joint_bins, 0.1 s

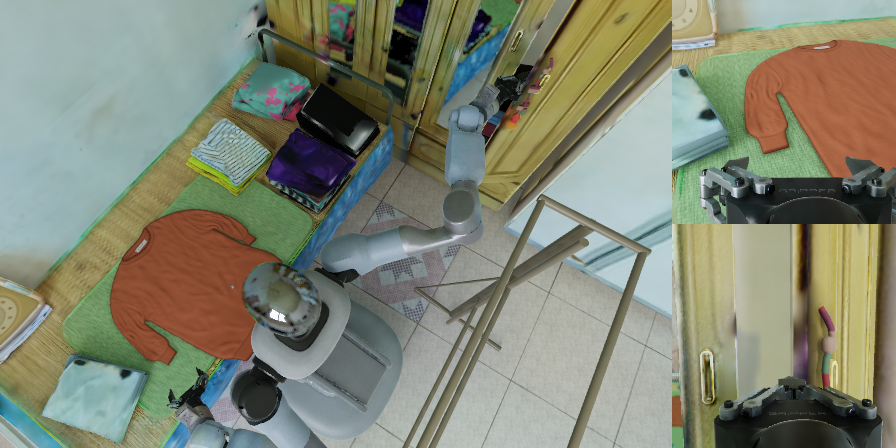R joints -1 -52 -54 76 119 7 41, -183 -1032 635, -30 -95 0, -95 30 -1, 0. L joints 112 -78 -73 -136 -17 34 40, 288 340 164, 76 -20 -61, -25 -97 0, 103. Camera -170 87 1613, 21 -32 -92, -84 -54 0

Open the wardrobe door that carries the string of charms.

130 121 126 136 128 129 128 0 128 128 128 128 128 128 128 255
